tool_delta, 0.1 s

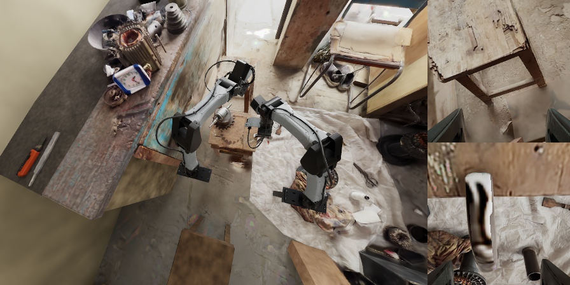R 206 724 292, 14 99 0, 22 -3 98, 61. L 71 591 514, 22 68 70, 83 25 -50, 55. Camera 804, -11 95 30, 99 12 0

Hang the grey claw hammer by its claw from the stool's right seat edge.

R499491492502499499501 L500500500500500500501
